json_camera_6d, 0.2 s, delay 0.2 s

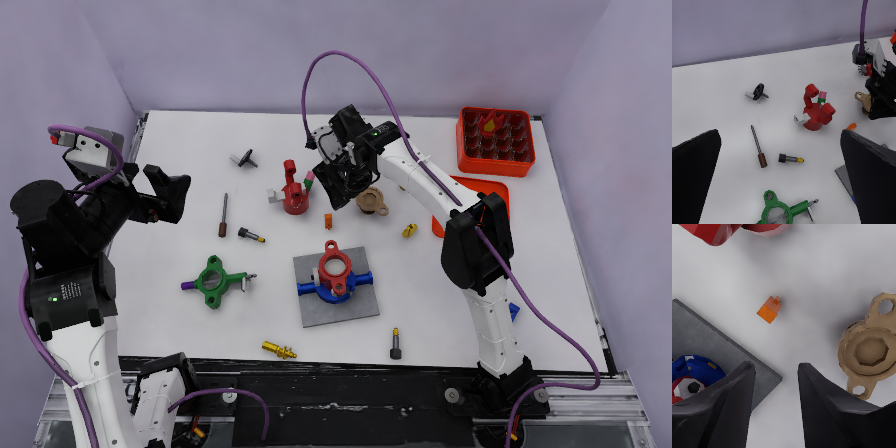R 10 -56 1012, -40 25 88, 66 -59 47, 30. L -275 -78 702, 29 -75 59, 96 20 -21, 87. Camera 965, 0 -51 -86
{"right": {"position": [0.010, -0.056, 1.012], "rotation": [-0.635, -0.770, -0.068, 0.662, -0.587, 0.466], "gripper": 0.030}, "left": {"position": [-0.275, -0.078, 0.702], "rotation": [-0.037, -0.627, -0.778, 0.956, 0.204, -0.210], "gripper": 0.087}}

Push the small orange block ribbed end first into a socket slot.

{"right": {"position": [0.015, -0.047, 1.027], "rotation": [-0.745, -0.586, -0.319, 0.287, -0.713, 0.639], "gripper": 0.031}, "left": {"position": [-0.275, -0.078, 0.702], "rotation": [-0.038, -0.628, -0.777, 0.957, 0.202, -0.210], "gripper": 0.087}}
